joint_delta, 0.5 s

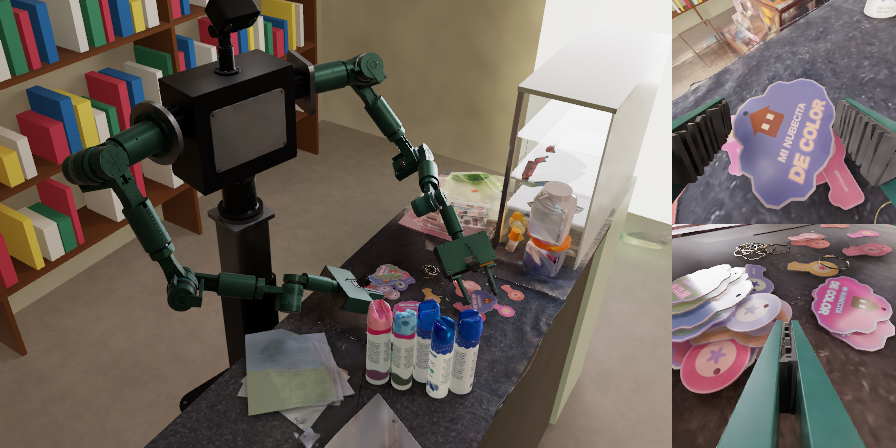R joints -66 94 48 -56 56 25 -50, 419 144 27, 26 82 -51, 95 -30 0, 0. L joints 61 65 -48 -79 -6 43 -30, 637 322 66, 75 -25 -62, -43 -89 -16, 73. Torso joints 213. Base. Camera 1413 -944 1281, -60 56 -56, 68 73 0

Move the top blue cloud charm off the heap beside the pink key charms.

R499497501499497500503500 L414594388684354473748497 B500500500
